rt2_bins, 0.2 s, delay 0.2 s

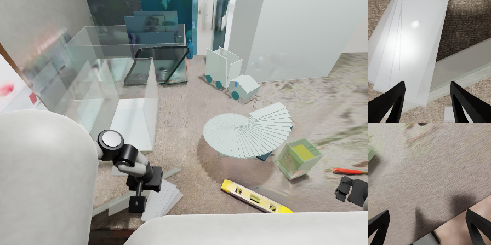R 270 -439 98, 35 -23 -91, -54 -84 0, 89. L 341 184 45, -2 -5 -100, 7 100 -5, 53. Base. Camera 65 58 650, 70 1 -71, -1 -100 -2

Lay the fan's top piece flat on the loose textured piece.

0 128 128 128 128 128 128 2 126 126 128 128 128 116 99 128 128 128
